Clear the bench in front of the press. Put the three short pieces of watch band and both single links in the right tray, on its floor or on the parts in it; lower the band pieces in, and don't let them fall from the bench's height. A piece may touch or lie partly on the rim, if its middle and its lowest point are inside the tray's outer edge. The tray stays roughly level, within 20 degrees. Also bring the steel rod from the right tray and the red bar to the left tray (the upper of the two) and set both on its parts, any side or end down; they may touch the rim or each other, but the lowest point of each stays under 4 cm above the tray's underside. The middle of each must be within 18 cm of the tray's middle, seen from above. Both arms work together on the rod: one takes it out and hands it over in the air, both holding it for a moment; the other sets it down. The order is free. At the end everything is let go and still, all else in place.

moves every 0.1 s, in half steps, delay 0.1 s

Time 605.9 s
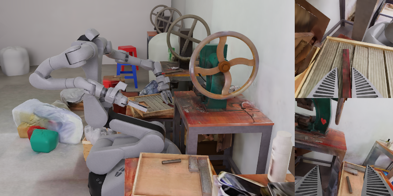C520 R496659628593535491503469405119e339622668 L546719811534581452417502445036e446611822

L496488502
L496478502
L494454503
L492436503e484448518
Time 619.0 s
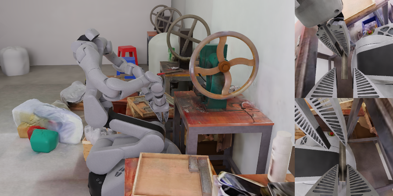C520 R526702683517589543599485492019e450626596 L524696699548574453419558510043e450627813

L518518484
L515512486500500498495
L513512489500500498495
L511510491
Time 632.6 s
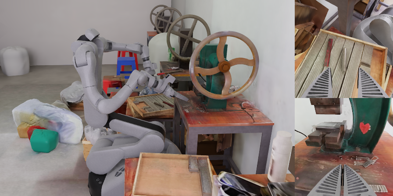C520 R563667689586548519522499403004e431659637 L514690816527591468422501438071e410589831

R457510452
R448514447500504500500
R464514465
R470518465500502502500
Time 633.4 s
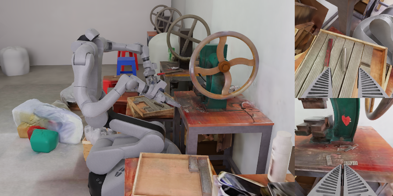C520 R549671671587548513516498401004e413660626 L514690816527591468422501438071e410589831

R480526446500504500500
R475532434500506500500
R480524460
R484528459498502502500
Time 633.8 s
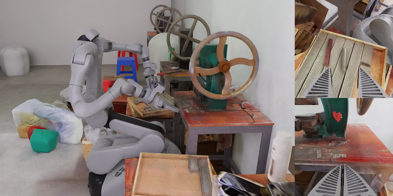C520 R545675661587548511514498401004e404659620 L514690816527591468422501438071e410589831

R486530445498504500500
R485538435498506500500
R488530459
R488530459500502502500
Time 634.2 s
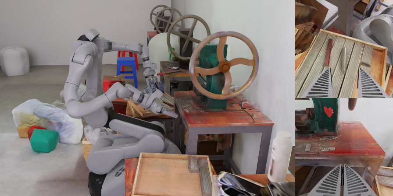C520 R542680651587548509511498401004e396656615 L514690816527591468422501438071e410589831

R488532445500504500500
R483542435498506500500
R486530459
R488530459500502502500
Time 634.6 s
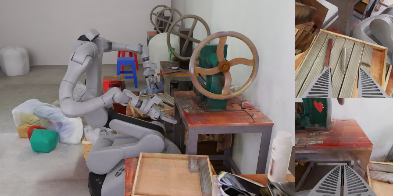C520 R540686641587548506508498400004e389653611 L514690816527591468422501438071e410589831

R488532445500504500500
R483540433498506500500
R488528459
R488528459500502502500
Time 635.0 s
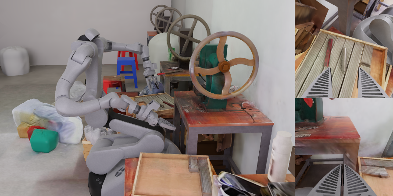C520 R538692630588548504505498400004e384650609 L514690816527591468422501438071e410589831

R488530445500504500500
R485538433
R488526459500504500500
R488526457
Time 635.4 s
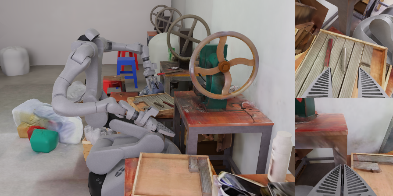C520 R536697620588548502503498400004e380648608 L514690816527591468422501438071e410589831

R488532445500504500500
R485538433498506502500
R490526459
R490524459498502500500
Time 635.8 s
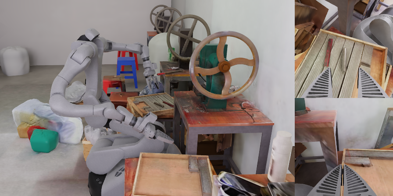C520 R533703610587549499500498400004e377646607 L514690816527591468422501438071e410589831

R488528445500504498500
R485536433
R490524457500504500500
R490524457
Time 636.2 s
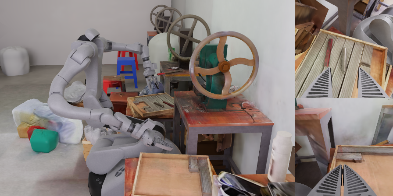C520 R531708600587548497497499400004e376646607 L514690816527591468422501438071e410589831

R490530445498504500500
R487536433498506500500
R491520457
R497530468
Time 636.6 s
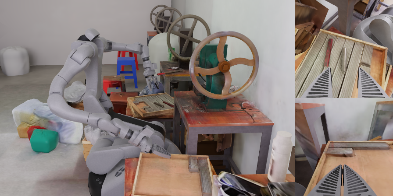C520 R528715590587549494494498400004e376646608 L514690816527591468422501438071e410589831

R497550468500502500500
R498558466
R504530479
R507512493500502498515
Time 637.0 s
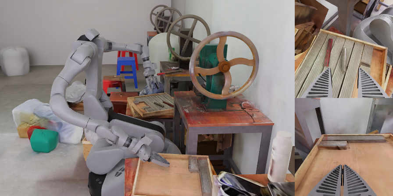C520 R526724584587550493493498400004e378648609 L514690816527591468422501438071e410589831

R508512501500500498515
R506508501498500498509
R506498499
R506492501
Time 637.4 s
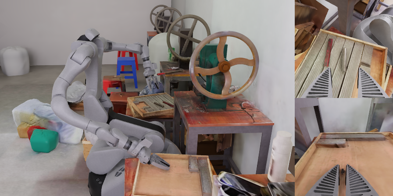C520 R527727583587549492492498400017e379649610 L514690816527591468422501438071e410589831

R506490501
R504482502
R502474500
R498454500
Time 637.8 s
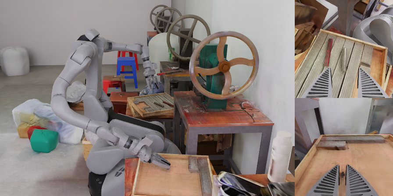C520 R528724583587548492492498400017e378648610 L514690816527591468422501438071e410589831

R498436500
R497462506
R495494509
R496504502
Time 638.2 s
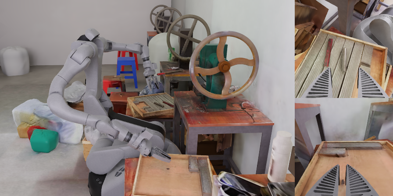C520 R528715583587548492492498400017e376645607 L514690816527591468422501438071e410589831

hold
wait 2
R505488528500494500500
R510474553500490500500
R513468565500490500500
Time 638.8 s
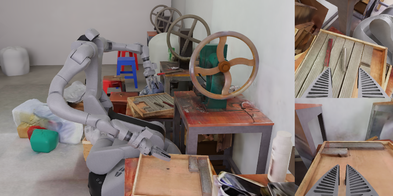C520 R528713587587548494495498400017e376645606 L514690816527591468422501438071e410589831

R509480545500494500500
R507480548500492500505
R510474559500490500505
R511468569502488500500
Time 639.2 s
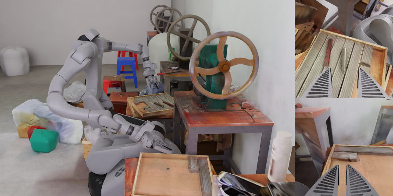C520 R530708597588548499500497400020e375644605 L514690816527591468422501438071e410589831

R509478547500492500500
R511476545500492500500
R514470557500490500500
R517462567500490500500
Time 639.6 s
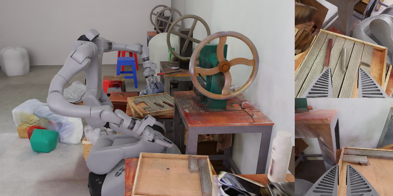C520 R532703608587549505507498400022e376643604 L514690816527591468422501438071e410589831

R513472547500494500500
R515472547500492498500
R516468557500490498500
R519460564500488498500
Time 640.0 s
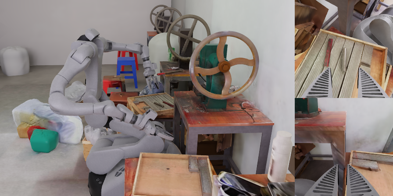C520 R534698618586549510512498401022e378644603 L514690816527591468422501438071e410589831

R515470545500492498500
R515470545500492498506
R516468559500492500506
R519460566500490498500
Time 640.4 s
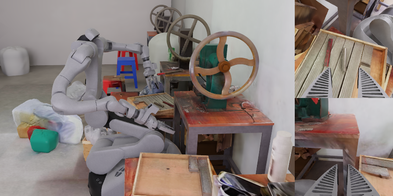C520 R536693629586549515518498402025e382644602 L514690816527591468422501438071e410589831

R517468545500492498500
R514468543500492498500
R516464557500490498500
R519458564500490498500
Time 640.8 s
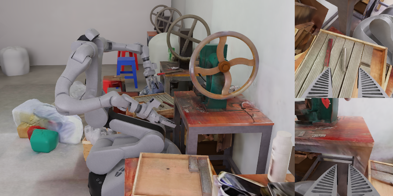C520 R538688640585549521524499403027e387646601 L514690816527591468422501438071e410589831

R516468543498494498500
R516466543500492496500
R516464557500490498500
R519458566500490498500
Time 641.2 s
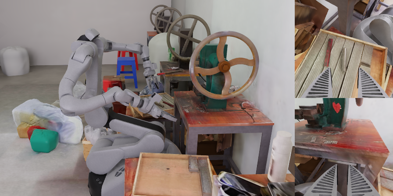C520 R540683650583549525530498405027e394647602 L514690816527591468422501438071e410589831

R519464544500494498500
R518464542502492498506
R516462557500490498506
R519458562500490496500
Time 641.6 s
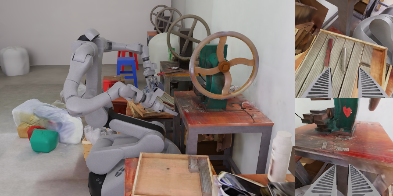C520 R542677661581550530536498407030e402650603 L514690816527591468422501438071e410589831

R517464545500494496500
R516468535502494498500
R512472537502494498500
R511474533500494498500
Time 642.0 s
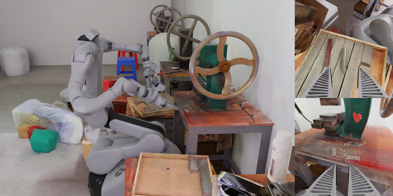C520 R544672670580549535541498409032e410651605 L514690816527591468422501438071e410589831

R511478527
R510480521
R508484519500496498500
R506486517
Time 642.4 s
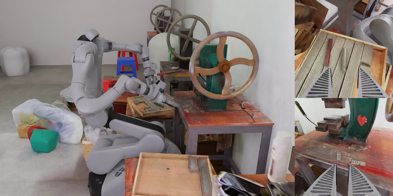C520 R545669675579549536543498410032e414652608 L514690816527591468422501438071e410589831

R505488514
R505490512
R505490512502498500500
R505490514e513494493
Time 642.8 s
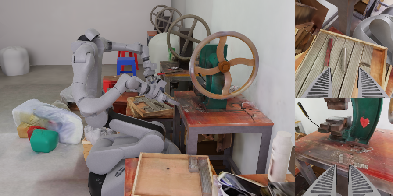C520 R545668677579549537544498410032e417653608 L514690816527591468422501438071e410589831

R505492510
R508490501
R506492499
R504494502
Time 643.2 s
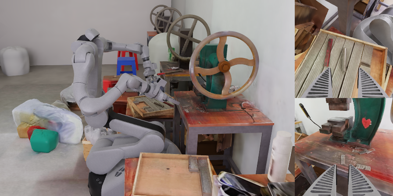C520 R546667678578549538545498411032e418652608 L514690816527591468422501438071e410589831

R504494500
R504494500
R504496500
hold
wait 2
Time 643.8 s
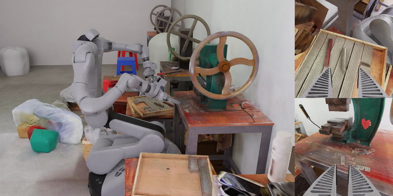C520 R546667678579549538544498410032e419652608 L514690816527591468422501438071e410589831

hold
R524506514
R545512526
R561504524500500498495
R563502524500500496495
R554512521
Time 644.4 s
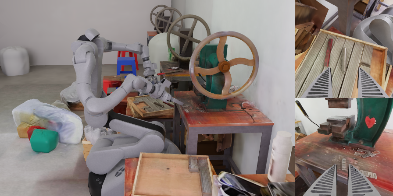C520 R554670683578549539545498411029e425652611 L514690816527591468422501438072e410589831

R546520519
R527512509
R514504503
R506508501
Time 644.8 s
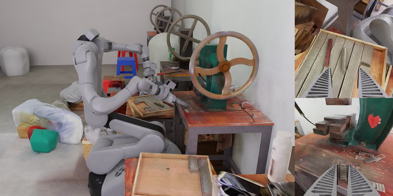C520 R561674686579549538545498411027e430653614 L514690816527591468422501438072e410589831

R504508502
R502506500
R500502500500500500495
R500502500500500500495
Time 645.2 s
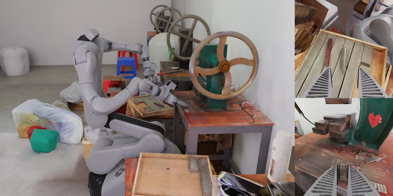C520 R562675686579548539545498411026e430653615 L514690816527591468422501438072e410589831

R500502498500500500494
R500502498500500500494
R500502498500500500494
R500502498500500500494
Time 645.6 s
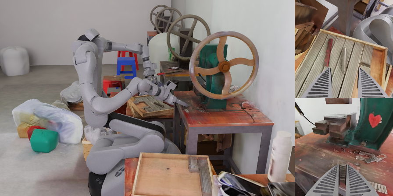C520 R562675687579548539545498411016e430653615 L514690816527591468422501438072e410589831

R500502498500500500494
R500502498500500502495
R500502498500500502495
R498502500500500500495
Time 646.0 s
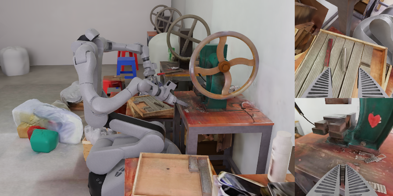C520 R562675686579548539545498411011e430653614 L514690816527591468422501438072e410589831

R498502502500500500495
R498488502500500500507
R498476500
R492458497
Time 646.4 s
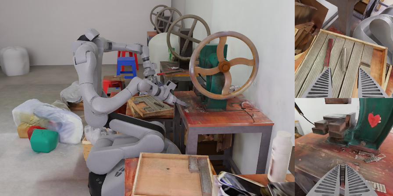C520 R561674686578549539545498411011e430653615 L514690816527591468422501438072e410589831

R487446493
R490464499
R496486502
R500494502
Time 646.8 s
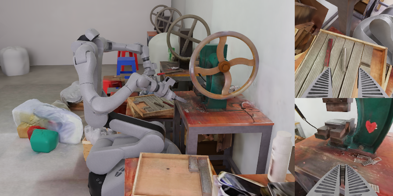C520 R559668685578549538545498411011e431652614 L514690816527591468422501438072e410589831

R500494502
R500494502
R500494502
R502496502
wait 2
R485500473500502500500
R471500449500506500500
